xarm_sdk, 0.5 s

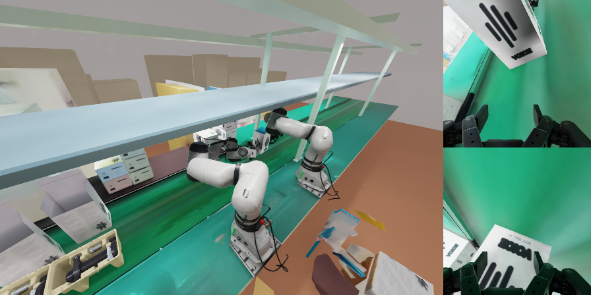R 513 -493 40, 15 77 -62, -91 -14 -40, 70. L 479 -192 40, 45 -69 -56, -85 -13 -51, 70. Camera -245 678 790, 67 -52 -53, -61 -79 1
right.set_servo_cartesian([512.7, -493.5, 39.7, -147.4, 42.6, -57.9])
right.set_gripper_position(671)
left.set_servo_cartesian([478.8, -192.0, 40.0, -137.7, -40.3, -111.7])
left.set_gripper_position(670)

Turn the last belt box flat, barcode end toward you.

right.set_servo_cartesian([513.5, -488.4, 40.4, -147.5, 42.6, -58.0])
right.set_gripper_position(669)
left.set_servo_cartesian([480.0, -193.9, 41.3, -137.4, -40.3, -111.8])
left.set_gripper_position(669)
